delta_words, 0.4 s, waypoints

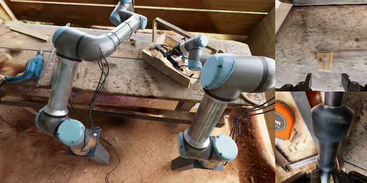R 222 836 788, -45 80 39, -82 -20 -54, 25. L -33 838 1029, 10 97 20, -99 8 9, 62. Camera 963, 2 86 50, 100 -2 0

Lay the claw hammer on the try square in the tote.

R right 13 down 19 away 14 tipleft 1 close 25 L right 0
